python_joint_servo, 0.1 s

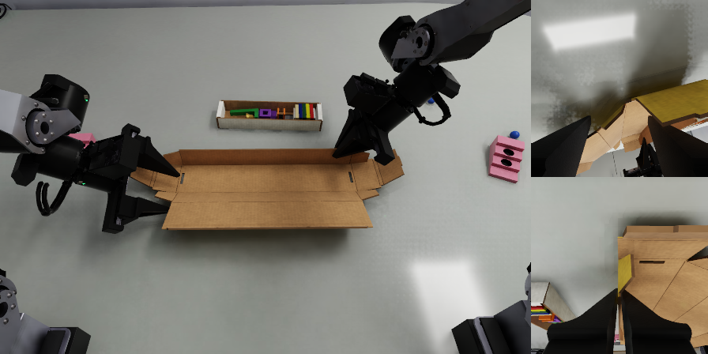R joints 12 113 61 -31 -33 -75, 314 -125 32, -3 55 -83, -100 1 4, 2. L joints -3 94 28 -8 43 86, 239 155 28, 16 -69 -70, 97 -1 23, 60. Camera -88 8 471, 62 -1 -78, -2 -100 0
right.servo_j([0.202, 1.980, 1.057, -0.548, -0.583, -1.307])
right.gripper.move(0.002)
left.servo_j([-0.055, 1.644, 0.495, -0.136, 0.742, 1.496])
left.gripper.move(0.060)

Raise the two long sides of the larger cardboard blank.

right.servo_j([0.201, 1.986, 1.055, -0.548, -0.577, -1.311])
right.gripper.move(0.000)
left.servo_j([-0.057, 1.635, 0.571, -0.193, 0.753, 1.491])
